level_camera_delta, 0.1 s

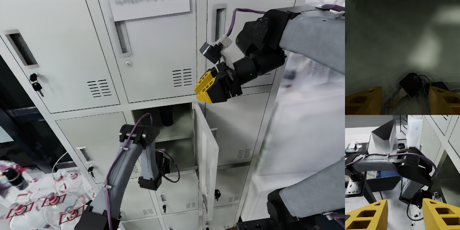R 53 180 362, -91 41 0, -1 -2 100, 30. L -128 700 578, 5 51 86, 100 -2 -4, 42. Camera 727, -6 56 83, 100 10 0

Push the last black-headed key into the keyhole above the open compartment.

R500500500500500500499 L501515496495499501492
